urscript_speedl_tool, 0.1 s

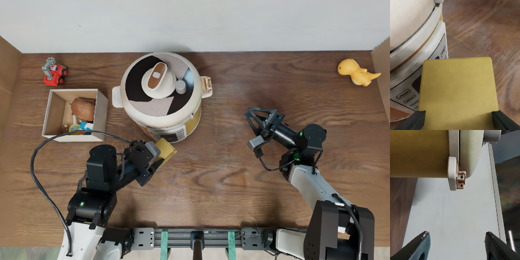R 166 644 238, -79 4 61, -2 -100 4, 46. L -122 655 110, 60 60 53, 67 -1 -74, 46. Camera 858, -1 96 27, 100 1 0

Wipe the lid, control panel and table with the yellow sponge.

speedl(in_tool([0.000, 0.000, 0.000, 0.00, 0.00, 0.00]), a=5) # right
rq_move(126) # right
speedl(in_tool([-0.021, -0.047, 0.053, -0.02, -0.07, 0.00]), a=5) # left
rq_move(155) # left
